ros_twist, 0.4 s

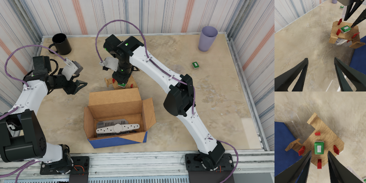R 348 63 145, 10 18 -98, 91 -41 2, 37. L 343 245 156, 49 -59 -65, -77 -64 0, 60. Camera -169 -2 936, 50 0 -87, -2 -100 -1

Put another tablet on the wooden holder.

right_twist: {linear: {x: 0.046, y: -0.031, z: 0.053}, angular: {x: 0.12, y: -0.12, z: -0.10}}
right_gripper: {position: 0.038}
left_twist: {linear: {x: 0.000, y: 0.000, z: 0.000}, angular: {x: 0.00, y: 0.00, z: 0.00}}
left_gripper: {position: 0.060}
